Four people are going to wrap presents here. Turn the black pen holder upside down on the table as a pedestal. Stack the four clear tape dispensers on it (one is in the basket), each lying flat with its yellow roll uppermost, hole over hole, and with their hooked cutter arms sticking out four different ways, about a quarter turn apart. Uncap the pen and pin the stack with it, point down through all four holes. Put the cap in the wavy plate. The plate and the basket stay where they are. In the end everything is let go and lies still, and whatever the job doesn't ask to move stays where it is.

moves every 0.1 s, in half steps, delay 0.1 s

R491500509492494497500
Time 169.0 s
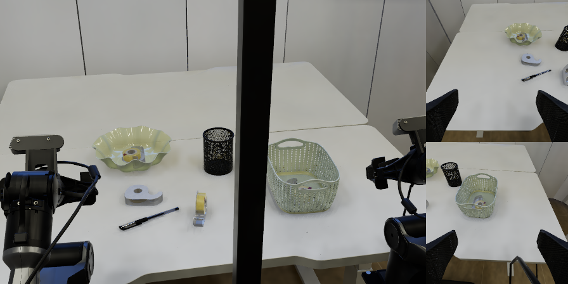C528 R585625467484552584598496521099 L430624448484553583599503517100

R484500518482490496500
R461500546465480490500
R440494572455472487500
R419494596455470485500
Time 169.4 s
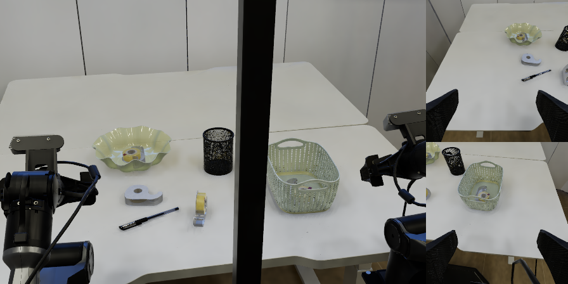C528 R579627474479571567594496533099 L430624448484553583599503517100

R408498609459470486500
R401500616471476487500
R404502622481482490500
R400506622489484495500
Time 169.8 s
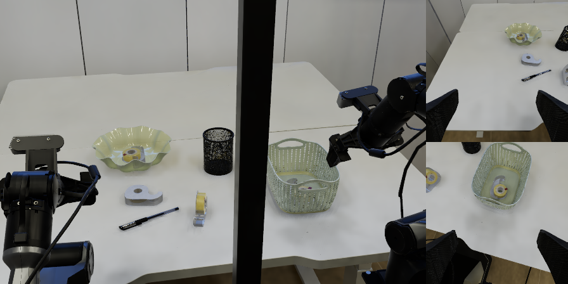C528 R565629489477584549589497546099 L430624448484553583599503517100

R402508624494488497500
R400512622500490500500
R398514620504490502500
R398514620507492507500
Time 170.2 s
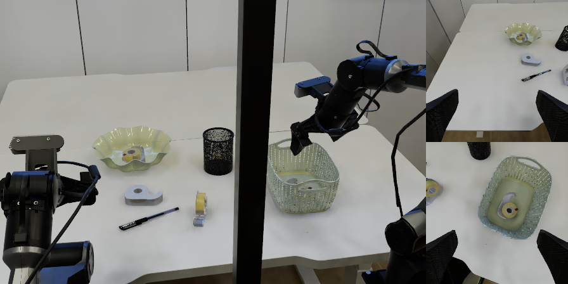C528 R549633509477588542585497552099 L430625448484553583599503517100

R396516620509492509500
R397518618511494509500
R395522617513494509500
R395524615515494512500
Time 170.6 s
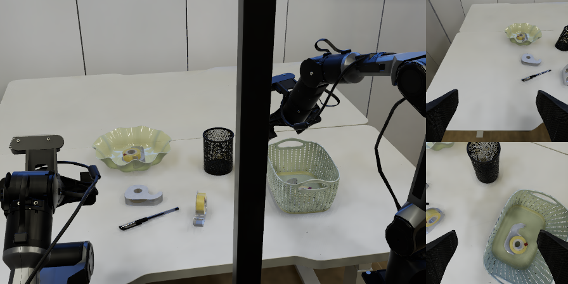C528 R533638527473585544584498555099 L430625448484553583599503517100

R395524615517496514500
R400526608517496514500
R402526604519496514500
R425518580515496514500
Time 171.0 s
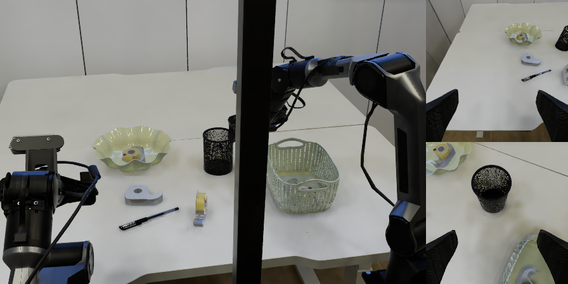C528 R515647546466580550582499557099 L430625448484553583599503517100

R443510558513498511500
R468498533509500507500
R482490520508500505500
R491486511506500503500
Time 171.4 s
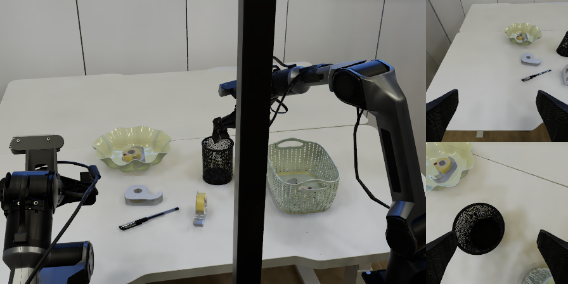C528 R511649551464578551582501557099 L430625448484553583599503517100

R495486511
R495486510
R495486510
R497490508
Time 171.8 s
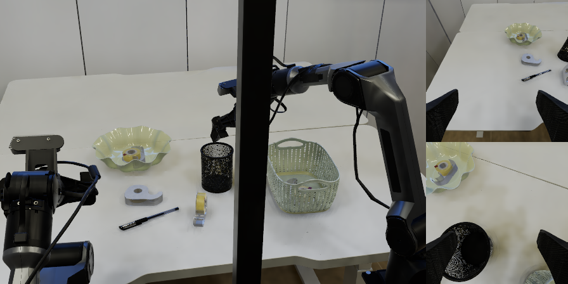C528 R510648552463577552582500557099 L430625448484553583599503517100

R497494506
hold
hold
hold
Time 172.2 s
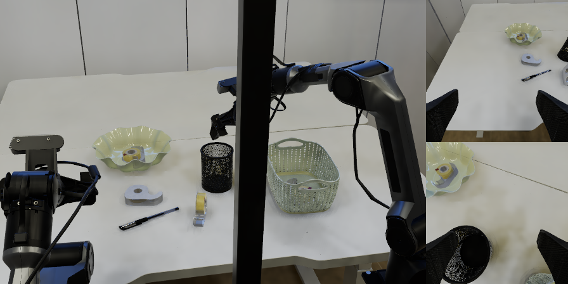C528 R510648552463576553582500557099 L430625448484553583599503517100

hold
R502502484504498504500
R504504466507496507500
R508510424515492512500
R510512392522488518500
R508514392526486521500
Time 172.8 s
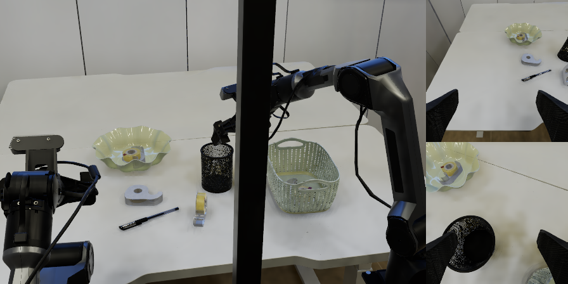C528 R511650542457571556580500560099 L430625448484553583599503517100

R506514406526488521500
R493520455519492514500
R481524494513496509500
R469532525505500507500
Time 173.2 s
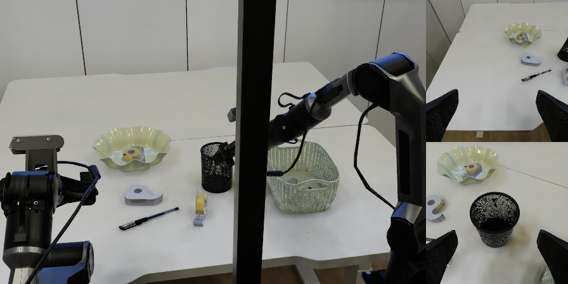C528 R509652532447559561575499566099 L430625448484553583599503517100

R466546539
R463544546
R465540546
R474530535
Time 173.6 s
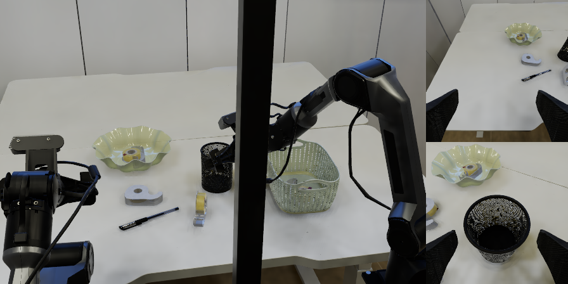C528 R503661540447559561576500565099 L430625448484553583599503517100

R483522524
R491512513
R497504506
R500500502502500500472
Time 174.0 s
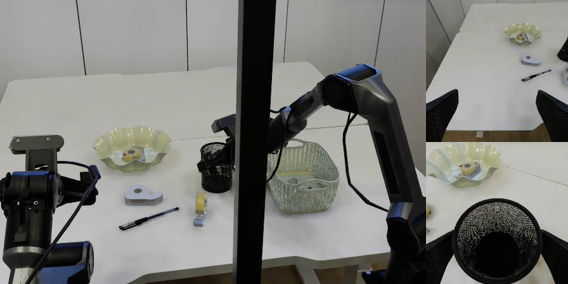C528 R501663542447559561576500565099 L430625448484553583599503517100

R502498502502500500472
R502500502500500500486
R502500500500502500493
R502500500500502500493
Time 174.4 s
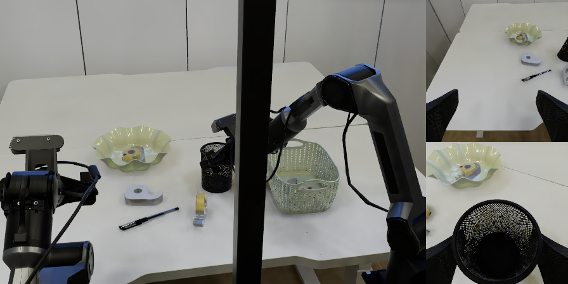C528 R501663542447558562576500565079 L430625448484553583599503517100

R502500500500500500493
hold
hold
hold
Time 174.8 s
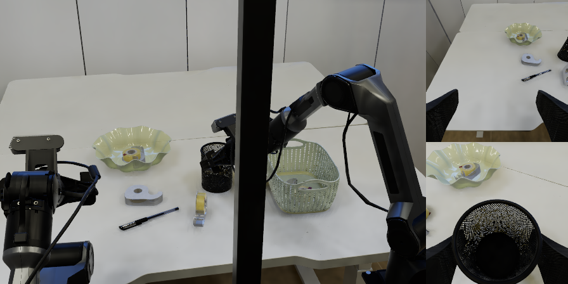C528 R501663542447558562576500565079 L430625448484553583599503517100

hold
R502488500 L508494515507504493500
R502476500 L517488530513508487500
R497450490495506508490 L541470565528514467500
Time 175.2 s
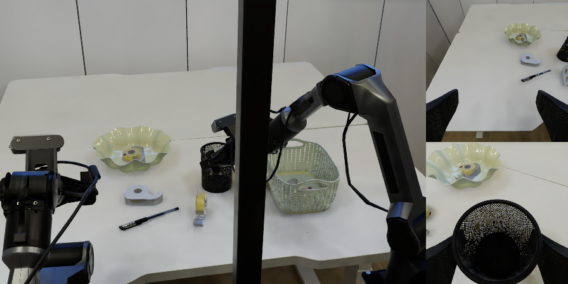C528 R501663542447558561576500565079 L431624449486551585599501515100

R494422483490512517490 L562458593538520448500
R484406466480522538490 L583448606540524430500
R475404453470528553490 L593444607539524420500
R472412441461534566490 L596444595530524411500
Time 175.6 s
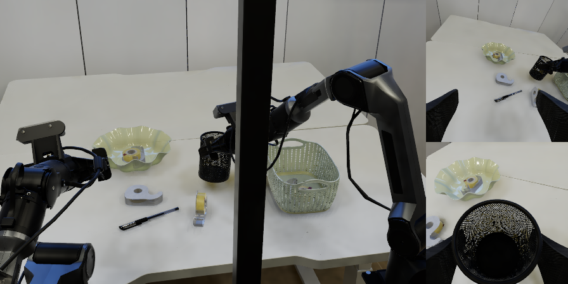C528 R499650538444554563580517557079 L442617464511534593595468500100

R473422433454536569490 L595446585524522408500
R475424431450534571490 L591450572516520405500
R475420433450534573490 L585454566510518405500
R475418435450532575490 L577460555506516408500
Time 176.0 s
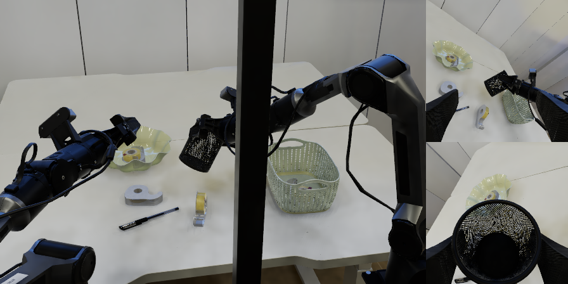C528 R493636526436547561573563527079 L459609478538509592561422483100

R477418437450530575490 L567464546504514410500
R479420437448528575490 L547472531502510430500
R479420437446524575490 L534478520502508448500
R479420435444522574490 L521488508503506474500
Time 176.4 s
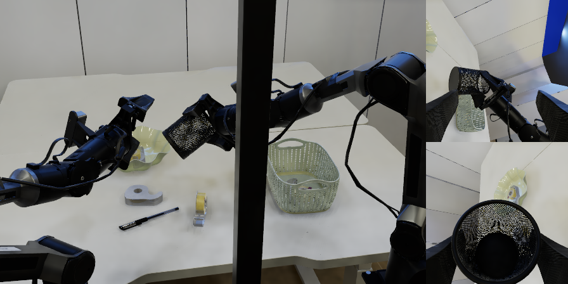C528 R489625518430539561547588498079 L466605483543494590528406481100

R479420435442520572490 L512496503501502488500
R483424438442518570490 L504500502
R484428442442516568490
R489442457456510554490 L502504502
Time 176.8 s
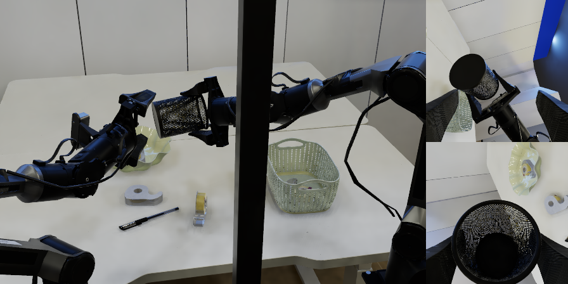C528 R485614508424529558509593465079 L467604483543491590522404480100

R494456467468506539490 L502504502
R498474482482504520490
R501484490493502509490
R502490496
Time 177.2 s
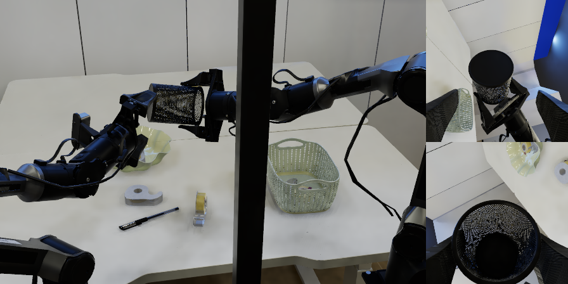C528 R484609504422526557493587452079 L467604483543492590523405480100

R502488496
R502488496
R502488496
R502492498
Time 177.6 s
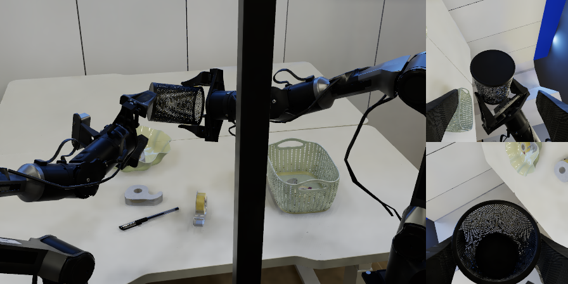C528 R484608504422525557493587452079 L468604483543492590523405480100

R502496498
hold
hold
hold
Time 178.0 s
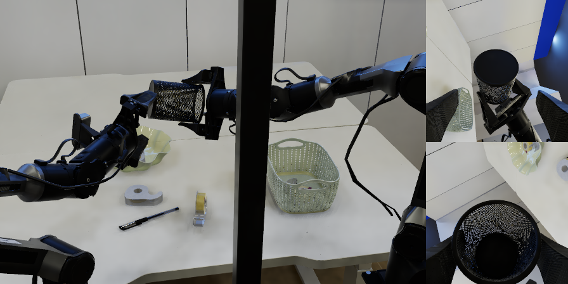C528 R484608504422524558492587452079 L468604483543492590523405480100

L503498508
L506496517
L512490536502500502500
L518482552
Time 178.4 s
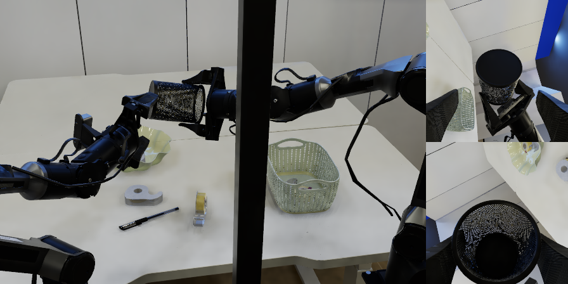C528 R484608504422525558492587452079 L468606486543494590524405482100

L524476561
L526478561506504499500
L524478557506504497500
L525480551504502496500
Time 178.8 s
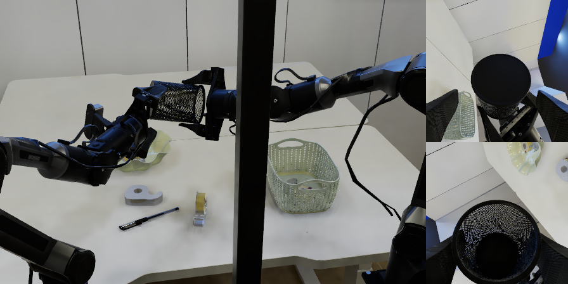C528 R484608504422525558492587452079 L472605496544494589525405481100

L520480538
L511482527
L504482517
L503484508
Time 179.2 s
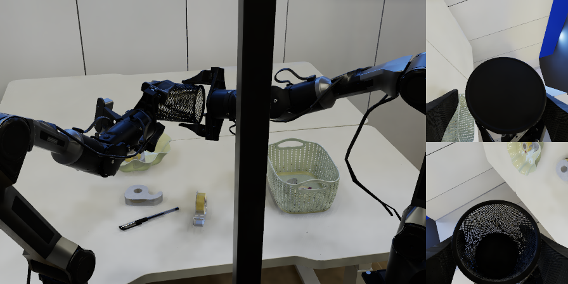C528 R484608504422525558492587452079 L475606501545495589525405482100

L502484504504500498473
L500484504504500498473
L500488504502500498485
R498494502 L500494504500498500493
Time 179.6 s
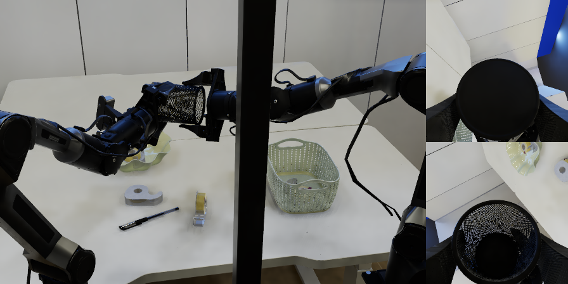C528 R485609504422525557493587452079 L476604501545493589525405480079

R498494502 L498494504500498500493
R498496500 L500494504500498500493
R498496500 L498496504
L498498502
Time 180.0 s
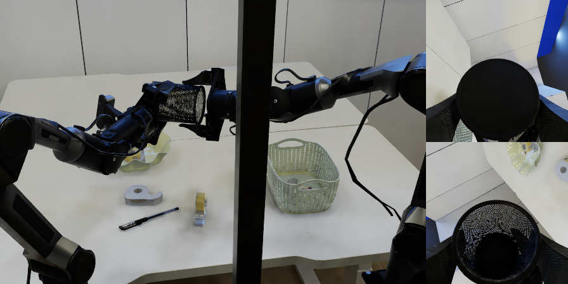C528 R485608504422524558492587452079 L476604501545493589525405480080

hold
hold
hold
R498500498500500500521
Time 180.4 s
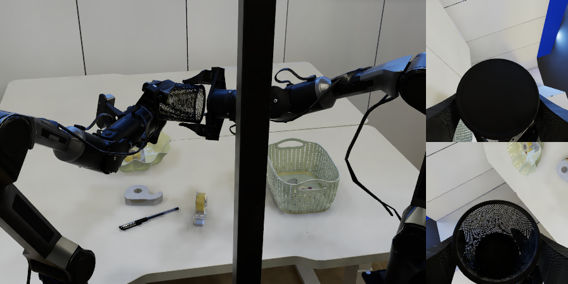C528 R485608504422524558492587452079 L476604501545493589525405480080

R498500498500500500521
R500502500500500500514
R502504504 L502496498
R502504504 L502494498
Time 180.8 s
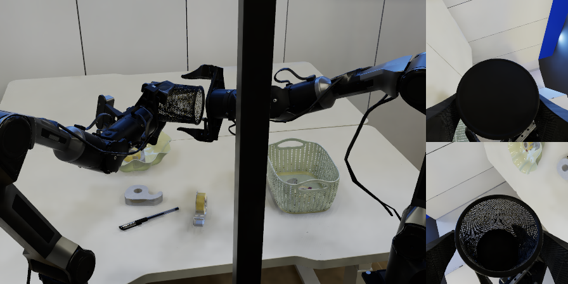C528 R484607503422524557492588452099 L475605502544495590524405482080

R502504502 L502494498
R511502495 L490494495
R517502488 L479492492
R537500476498500498500 L460492494503500506490
R554504466496500496500 L450498497501500512490
R555532472483500490500 L462528520496498536504
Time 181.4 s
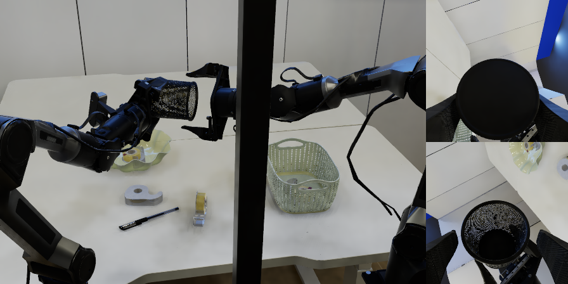C528 R489605501422523558491588453099 L469602502543493590527406480080

R549564479469500485500 L480552540494496554500
R531608493450500478500 L503570567496494574490
R524636505436502475500 L515582582495496586490
R517654510424504476500 L523588585496500592504
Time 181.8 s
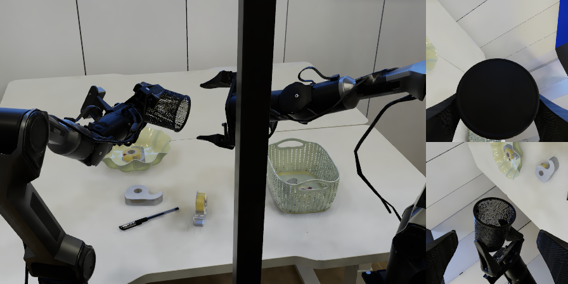C528 R495615499425540553496577436099 L468612511541510591558420483080

R513664509416506477500 L527590581494504590500
R509654509413508483500 L524572561494506570490
R507646507413510489500 L517552544496506552490
R508634503414510493500 L510528521497504528504
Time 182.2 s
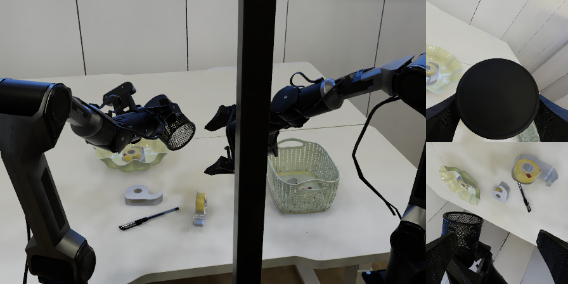C528 R497640502433567532499542409099 L472624522535529589585450482079

R508624499418510495500 L505514509499504512500
R504592496436508499500 L504506500500502504490
R503564494452506501500 L504504500
R501534492470504503500 L502502500500500502504
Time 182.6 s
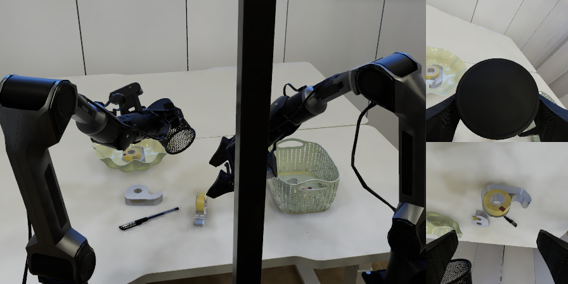C528 R499656504436576511493508401099 L472626523535531589587455482079

R499516490482502502500
R499508490488502501500 L504500500500500500490
R499508492490500501500
R499508492492500501500 L502500500500500500504
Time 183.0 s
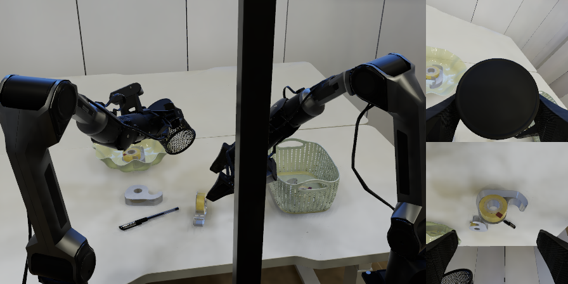C528 R499657503436576508491503400099 L473626523535531589587455482079

R501508490492498499500
R501506492494500499500 L500500500500500500490
R500506496
R502504498 L500500500500500500504
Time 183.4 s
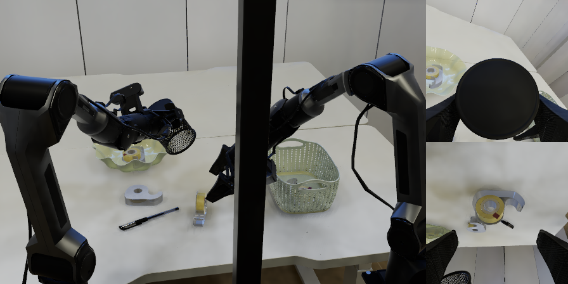C528 R499658502436576506492501400099 L473626523535531589587455481080

hold
L500500500500500500490
hold
R496508498 L500500500500500500504
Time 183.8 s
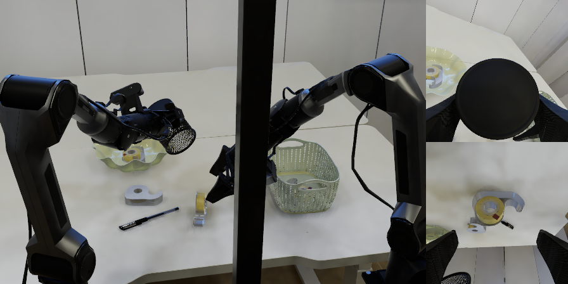C528 R499658502436577506492501400099 L473626523535531589587455481080

R494516497
R486534497 L500500500500500500490
R480550496
R478554498 L500500500500500500504
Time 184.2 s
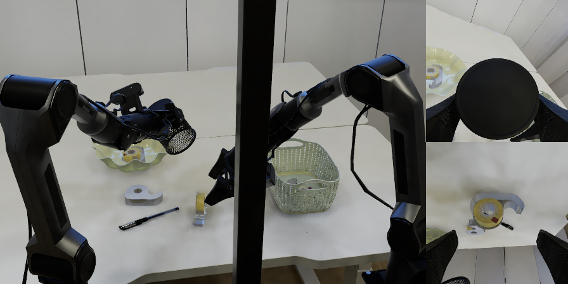C528 R497663502435576505492499400099 L473626523535531589587455481080

R480552500
R482548500 L500500500500500500490
R482544500
R484538502 L500500500500500500504
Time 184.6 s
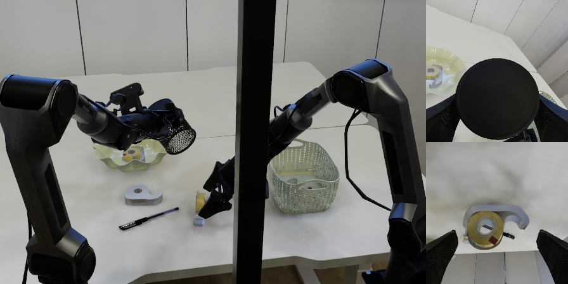C528 R494672502436577504491498400099 L473626523535531589587455481080

R483534504
R485524506 L500500500500500500490
R487516505
R491506505 L500500500500500500504
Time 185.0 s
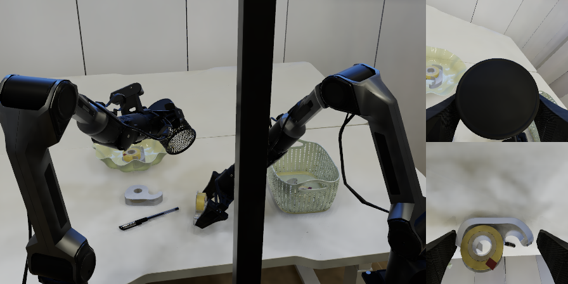C528 R493676502436577505491498400099 L473626523535531589587455481080

R494500503
R496498504 L500500500500500500490
R496498504
R496500504504500500484 L500500500500500500504
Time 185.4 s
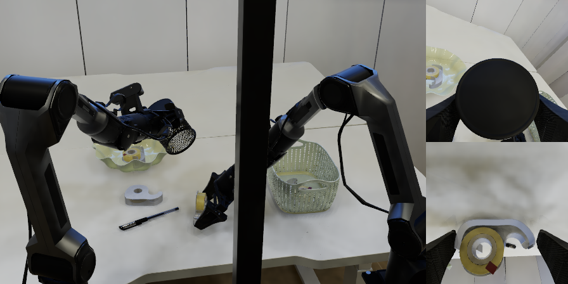C528 R492676502436577505491499400096 L473626523535531589587455481080

R496500502502500500484
R498500502502498500491 L500500500500500500490
R500500500500500500491
R500500500500500500491 L500500500500500500504
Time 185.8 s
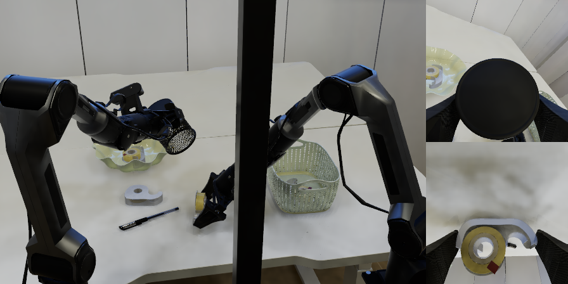C528 R492676502436577506491500400093 L473626523535531589587455481080

hold
L500500500500500500490
hold
L500500500500500500504
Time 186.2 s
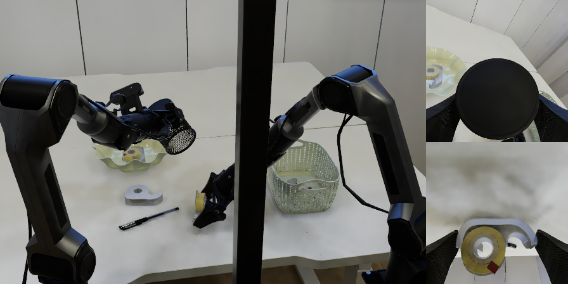C528 R492676502436577506491500400093 L473626523535531589587455481080

R500488500
R500476498 L500500500500500500490
R504442502508494503490
R507410507515488506490 L500500500500500500504
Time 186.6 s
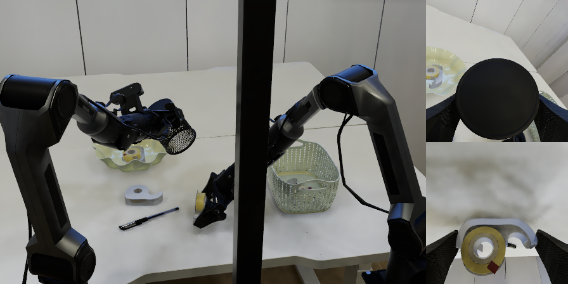C528 R492674502437577506491500400093 L473626523535531589587455481079

R517394508533472508490
R527394509544462507490 L500500500500500500490
R540416506556448502490
R550440501561442497490 L500500500500500500504
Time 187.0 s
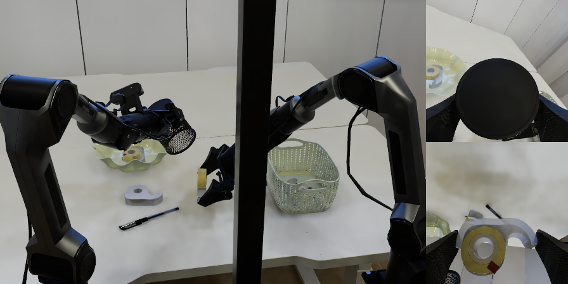C528 R495656505431572511513527404093 L473626523535531589587455481079

R555462496563438493490
R557470494563436491490 L500500500500500500490
R553474494563434491490
R551476493563434491490 L500500500500500500504
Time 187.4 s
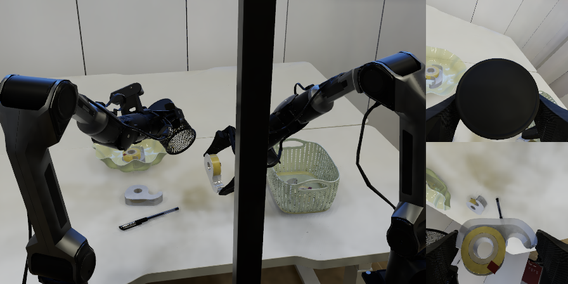C528 R502651506430571512540553425093 L473626523535531589587455481079

R549478493564434489490
R549480493564434489490 L500500500500500500490
R547482493564432487490
R547484493564432487490 L500500500500500500504
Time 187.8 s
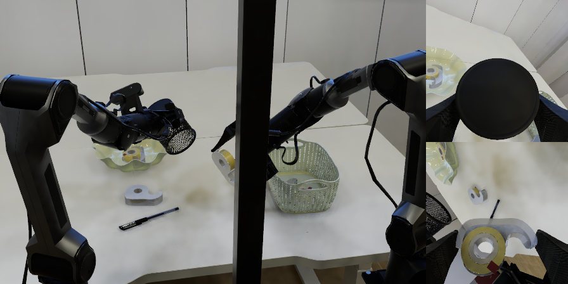C528 R509648506430570512564569467093 L473626523535531589587455481079

R547484493564432487490 L514508498497506506500
R547484491564434487490 L527518495497510512490
R547482491562434487490 L562540489495522528490
R547484491562434487490 L587558481494532540504
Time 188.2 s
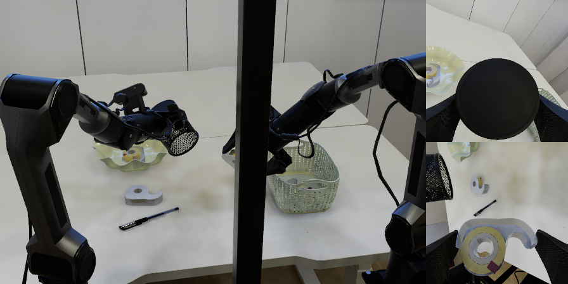C528 R516645507430571511572568517093 L477628523538534586589460477079

R549484491562432487490 L607572475495540550500
R549484491562432485490 L614578472496544552490
R549484491562432485490 L614580470498546552490
R547484491562432485490 L610582468499546548504
